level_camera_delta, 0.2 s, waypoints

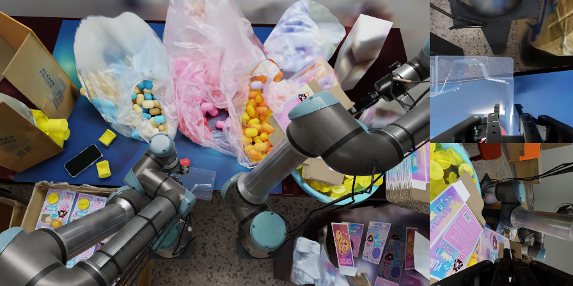R 428 869 453, -79 47 -40, -37 -88 -29, 2. L -163 1164 343, 0 100 0, -99 0 16, 26. Camera 1209, 0 93 38, 100 0 0

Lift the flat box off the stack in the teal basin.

R500500500500500500499 L500490499500500500499
